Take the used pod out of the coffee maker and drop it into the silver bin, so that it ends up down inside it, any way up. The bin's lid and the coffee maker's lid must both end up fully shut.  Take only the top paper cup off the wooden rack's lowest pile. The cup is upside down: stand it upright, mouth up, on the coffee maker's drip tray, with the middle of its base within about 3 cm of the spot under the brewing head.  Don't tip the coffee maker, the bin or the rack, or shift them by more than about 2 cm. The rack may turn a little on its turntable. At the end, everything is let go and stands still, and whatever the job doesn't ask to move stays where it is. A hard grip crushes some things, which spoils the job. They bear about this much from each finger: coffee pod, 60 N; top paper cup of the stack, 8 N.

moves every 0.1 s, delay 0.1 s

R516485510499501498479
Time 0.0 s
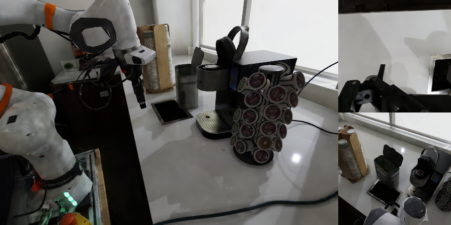C530 R469572396505599516476486596088e360484332

R532470521498501496479
R547456530497502494481
R556450536496503494492
R561449537495503495500
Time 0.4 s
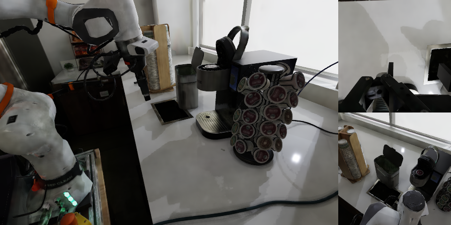C530 R475564401511598516476487596066e363482334

R563450537494503495500
R564451536494504496500
R563451535493504496500
R562452534493504497500
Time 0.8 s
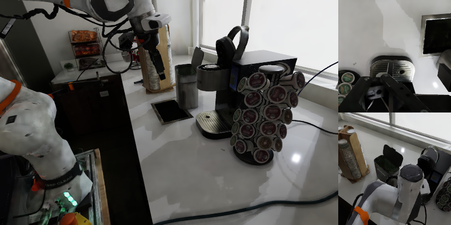C530 R491549411519597513477491597067e375477342

R561453533494504497500
R561461530494504497500
R561468527495504498500
R561481523495505499500
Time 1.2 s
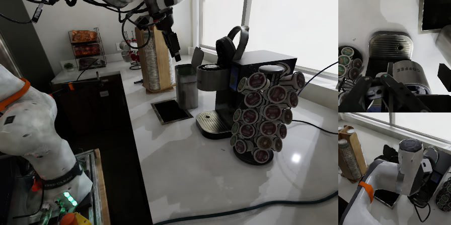C530 R507536421525596509479496598067e389474350

R560490520496505500500
R560502515496505501500
R560510512497505501500
R560516509497505502500
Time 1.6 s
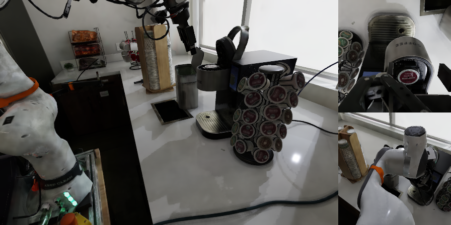C530 R523535426527596506482498598067e403474357

R560518509498505501500
R545511508499504501500
R531504506499503500500
R518497504
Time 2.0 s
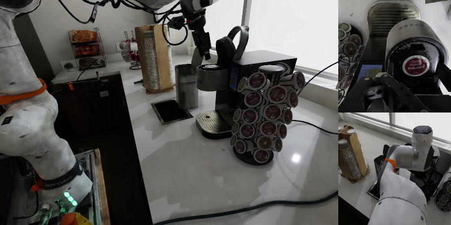C530 R536541428526597504486499599067e416476362

R510492502
R506492501
R505493500
R503496500
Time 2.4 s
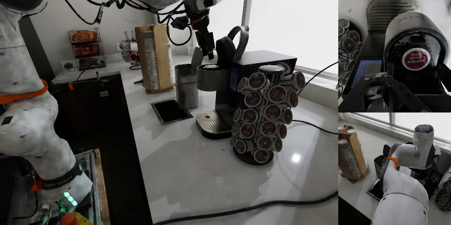C530 R539540429527596504487499599067e419477363

hold
hold
hold
hold
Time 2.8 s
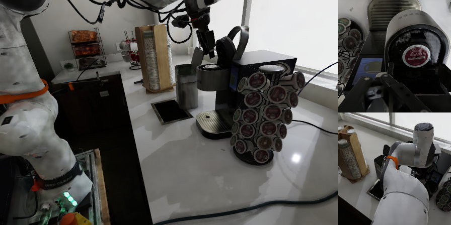C530 R540540429527596503488500599067e420478363

hold
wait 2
R502504502
R505509504
R508514506
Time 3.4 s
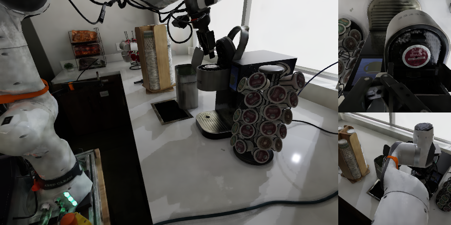C530 R540540429526596503488500599067e421478364

R511517508
R510513508
R511512509
R510510508
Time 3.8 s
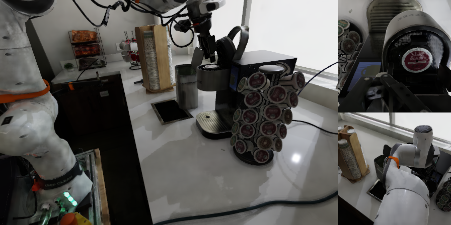C530 R541544430525597502488501599067e423479365

R509508508
R508508506
R506508505
R505507505
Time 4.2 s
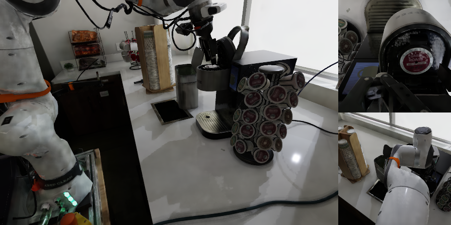C530 R543547431525597502488501599067e425480365

R504508504
R503509503
R503508503
R502507502
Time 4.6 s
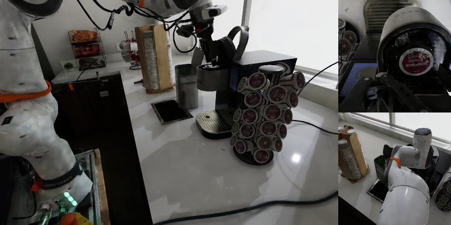C530 R544549431525597502488501599067e425480366

R501505502
R501504502
R501503501
R501503501
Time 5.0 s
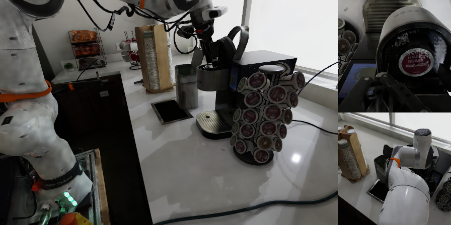C530 R544550432525597502488501599067e426480366

R500503500
R498502499
R498500498
R498499498
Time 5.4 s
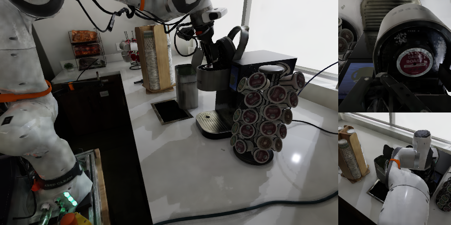C530 R545551432526596503487500599067e426480366

R498497497
R498497497
R499498498
hold
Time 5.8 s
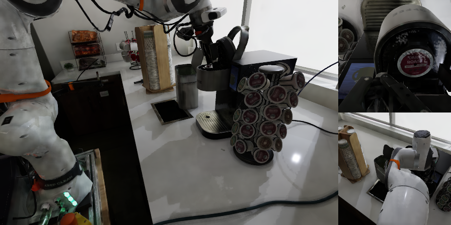C530 R544550432527596503488500599067e425480366

hold
hold
hold
hold
hold
R501501501
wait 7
R501501501500500500460
R501500501500500500460
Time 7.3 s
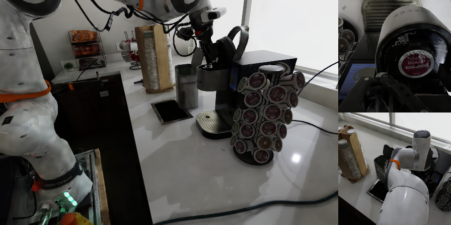C530 R544550432526596503488500599066e425480366

R501500501500500500460
R501499500500500500460
R500501499500500500460
R500500499500500500460
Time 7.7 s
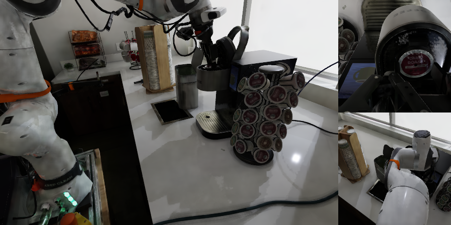C530 R544550432527596503488500599050e425480366

R500500499500500500460
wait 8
R500490499
R500479499
R500469499
R498462500
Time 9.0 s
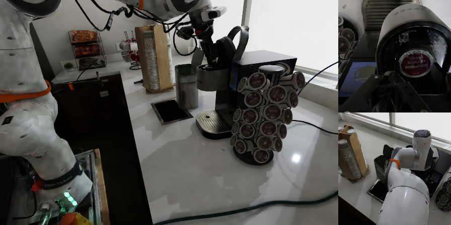C530 R544549432527596503488500599050e425480366

R492454499
R485451499
R480455509500498501490
R477461519500496500490
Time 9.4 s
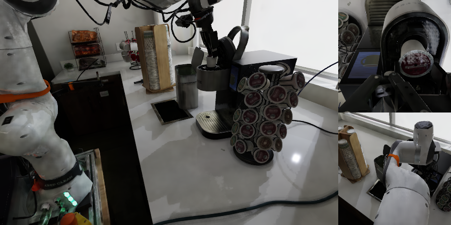C530 R544537431528596503489500599050e423479365

R478476541501493498490
R481489558501490497490
R483500568501490495490
R489505573501490494490
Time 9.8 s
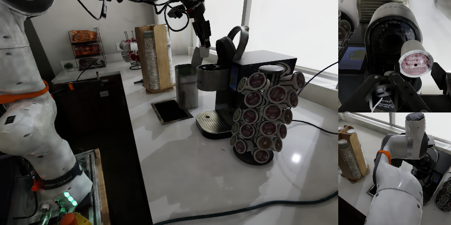C530 R537530442531595506482500598050e421478366

R491512573502491493490
R492516571502491493490
R490522568502492493490
R487526566502492494490
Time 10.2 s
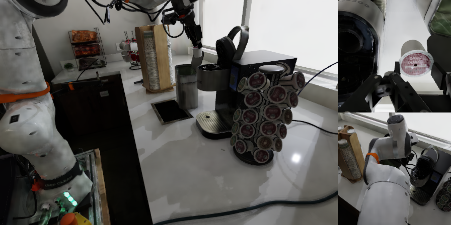C530 R532535462536593511472500596050e423480371

R484531564503493494490
R482534562503493494490
R480537560503494494490
R478538558503494494490
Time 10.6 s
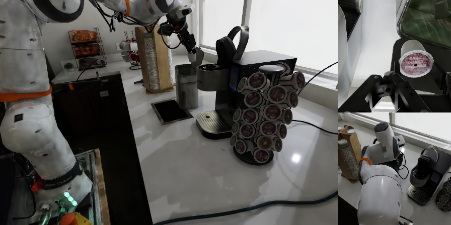C530 R527544481541590516464500593050e426483377

R477538558503494494490
R477537558503494494490
R484532543502495496490
R491526527502497498490
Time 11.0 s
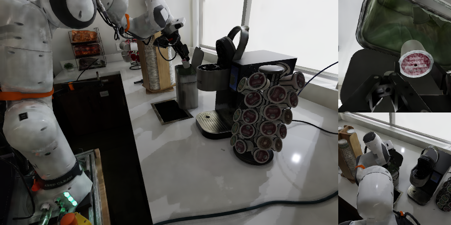C530 R520557498544587521457500590050e428487384

R499514513
R504503505
R503497502
R502495502
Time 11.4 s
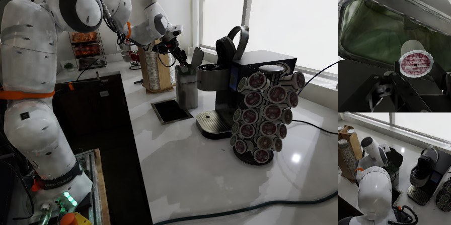C530 R518563503544587522455500590050e430489387

R502495502
R502495502
R502496501
R501496501
R501497501
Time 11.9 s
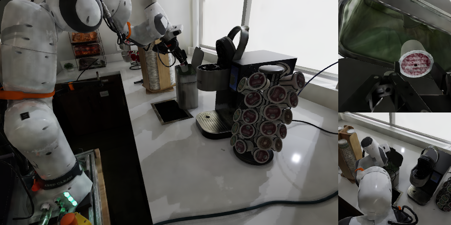C530 R519562503545586523456500590050e430489387

hold
hold
hold
hold
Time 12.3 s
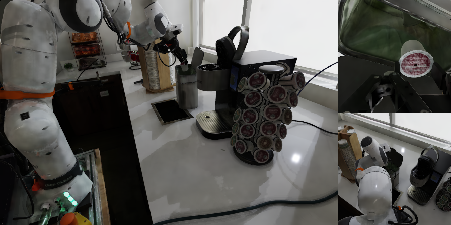C530 R519561503545586523456499590050e430489387

hold
R499501500499500500518
R499501499499500500518
R499501499499500500518
R499501499499500500512
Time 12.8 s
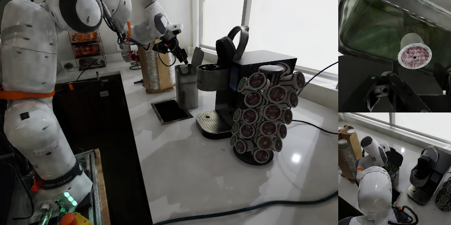C530 R519561503545586523456500590060e430489387

hold
hold
R499502499
hold
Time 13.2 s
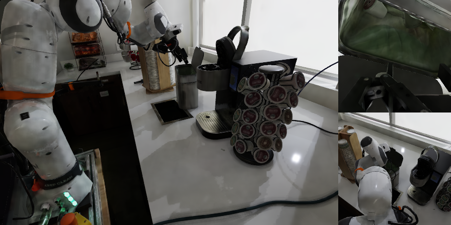C530 R519561503546586523456500590068e430489387

hold
hold
hold
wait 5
R511479501503500494460
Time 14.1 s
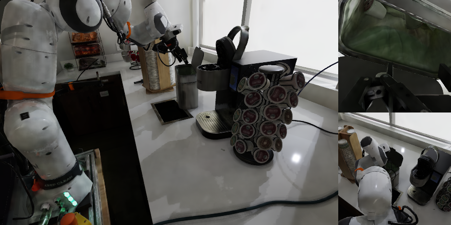C530 R519561503545586522456500590068e430489386

R522458501506501489460
R533439502509500484460
R539429500510500482460
R546432500511500480460
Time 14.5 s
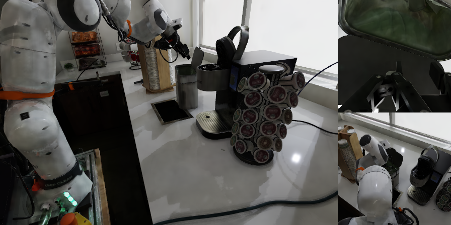C530 R525551504554580526456501590040e429489386

R551438501511500480464
R553459503509499484474
R552477505506499489483
R542490508504498493493
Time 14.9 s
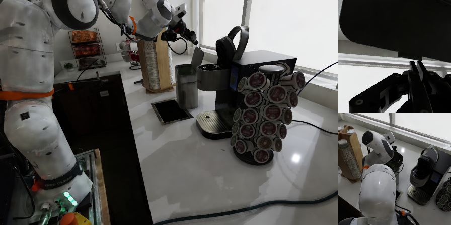C530 R539534502568567531458501591003e430488384

R538505511503498496500
R535515511502497497500
R523524509502497497500
R512529508501497497500
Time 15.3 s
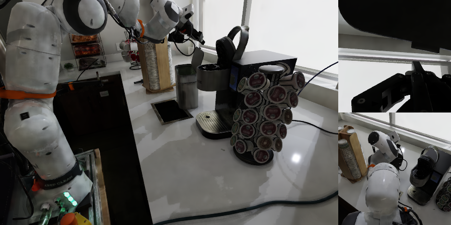C530 R548537503570564532459500591000e434492387

R490520505502497498500
R471509503502498499500
R457500500
R447497495
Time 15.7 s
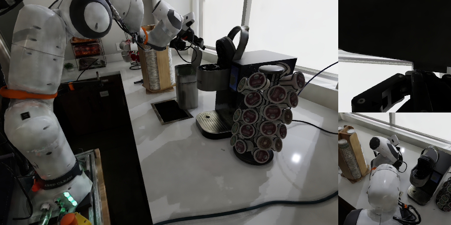C530 R547543506570563533457500590000e435494389

R456499491
R460498486
R466497484
R469496484
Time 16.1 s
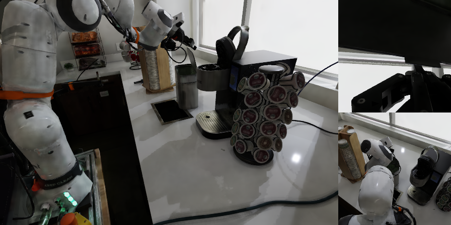C530 R535542507570563534456500590000e429489387

R471483485
R474471486
R481474486
R486483487
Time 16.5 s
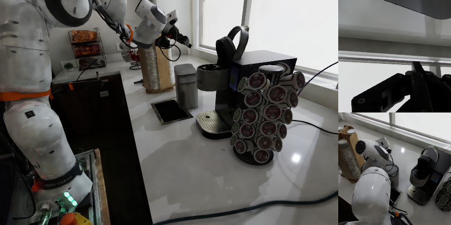C530 R529537506571562535456500590000e425486384

R490495489
R492503491
R494505492
R495502493
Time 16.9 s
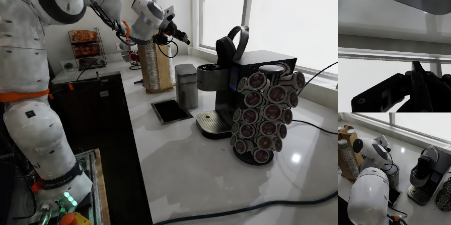C530 R527534505571561534457500590000e423484382

R496499495
R498497496
R500498498
hold
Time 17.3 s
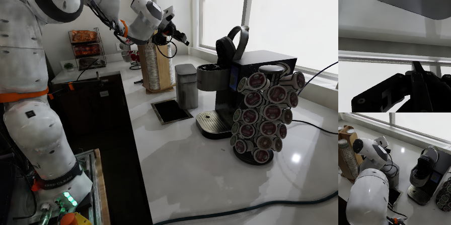C530 R525535503570563534457500590000e422483381

R502500501
R502501502
R501500503
R501500503
R501500503
R501500503
R501500503
R501500503
R501500503
R501501503
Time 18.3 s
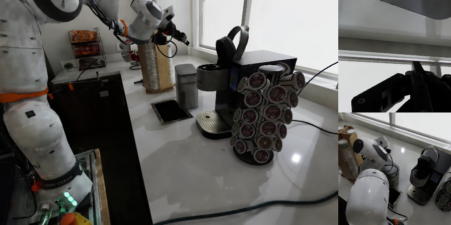C530 R525534503570563534456500590000e421483380

R501501502
R501501502
R501500502
R501499501
R501498501
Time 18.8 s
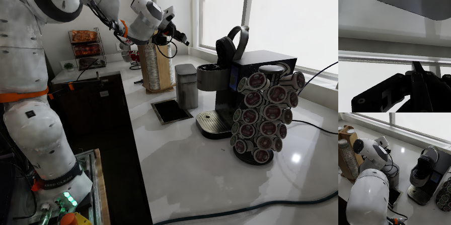C530 R525535503570563534456500590000e422483381

R501498501
R512492493
R523485486499502501500
R533480479499502502500
R529482481498502502500
R529483480498502502500
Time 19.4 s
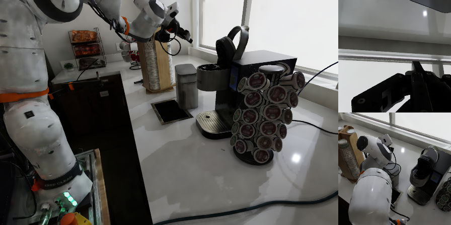C530 R531531500570563534457499590000e423483380

R529484480497503503500
R531482478497503504500
R525485482497503503500
R527484482497502503500
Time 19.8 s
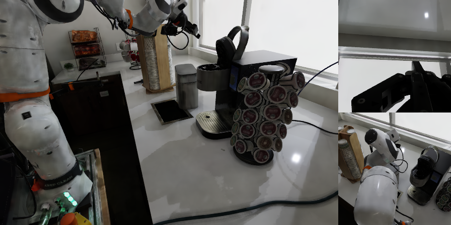C530 R540525493569565532459498591000e425484379

R528484481497502504500
R531482478496503505500
R526485483497502504500
R526485483497502504500
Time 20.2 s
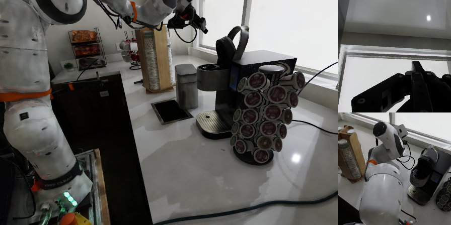C530 R549519487568567530461499592000e427485379

R527485483497502504500
R531482480497503505500
R526485484498502504500
R527484482498502504500
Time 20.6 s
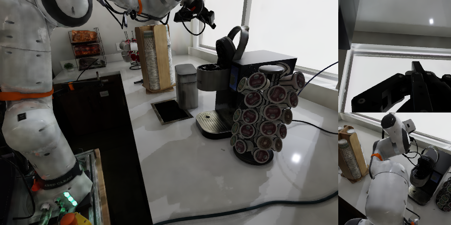C530 R557514481567569527463499593000e431487379

R527485479498502505500
R529483475498503506500
R529482469498504506500
R527483465498504506500
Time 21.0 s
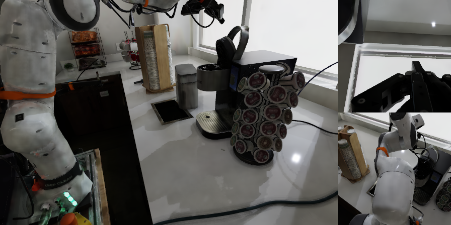C530 R566509473566571524466500594000e436489380

R523486466498503506500
R518490463498504506500
R514492459498504506500
R511494458498504506500
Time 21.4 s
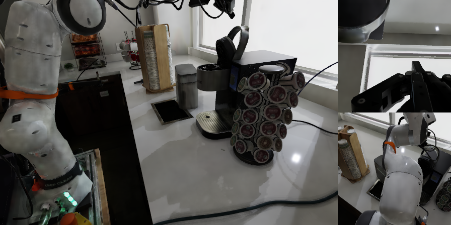C530 R573505462564574521469500595000e440492379

R507495455498504506500
R505496452498505506500
R501496450498505507500
R502502453498505507500
